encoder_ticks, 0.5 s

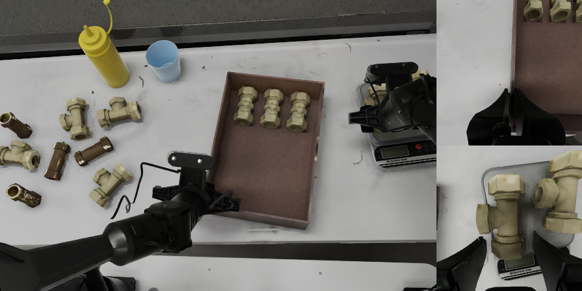R joints 12 98 -58 -13 39 21, 351 -246 64, 25 -8 -96, 3 -100 9, 63. L joints -57 79 -32 43 32 -84, 207 118 74, 49 -7 -87, -15 -99 0, 4. Camera 4 1 845, 35 11 -93, 4 -99 -11
2187,3162,1391,1900,2494,2287,63,1403,2947,1690,2536,2412,1098,4

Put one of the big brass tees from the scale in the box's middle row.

2188,3162,1391,1900,2494,2288,0,1403,2947,1690,2536,2412,1098,0
